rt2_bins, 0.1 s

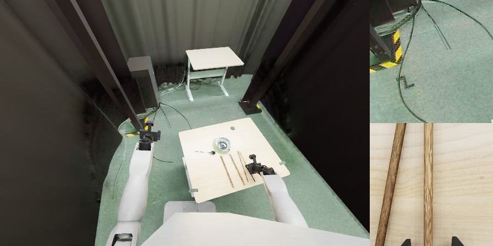R 423 -463 17, 48 11 -87, 23 -97 1, 28. L 590 295 274, 79 10 -61, 0 -99 -15, 89. Base. Camera 159 59 999, 57 0 -82, 0 -100 1

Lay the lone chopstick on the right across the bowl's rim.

0 128 128 127 128 127 128 255 128 128 128 128 128 128 2 128 128 128
